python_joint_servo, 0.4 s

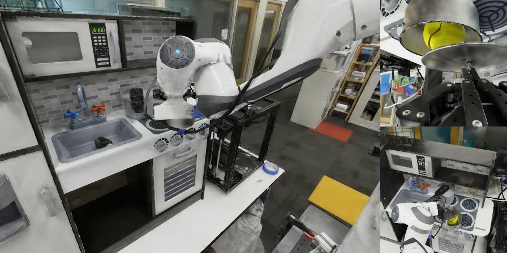R joints 4 1 17 -118 -64 134 93, 652 125 630, 67 -43 -60, 54 84 -2, 5. Camera 91 531 904, 65 -59 -48, -65 -76 5
arm.servo_j([0.066, 0.009, 0.304, -2.068, -1.120, 2.337, 1.622])
arm.gripper.move(0.005)

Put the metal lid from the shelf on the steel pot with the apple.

arm.servo_j([0.069, 0.041, 0.295, -2.097, -1.216, 2.357, 1.733])
arm.gripper.move(0.000)
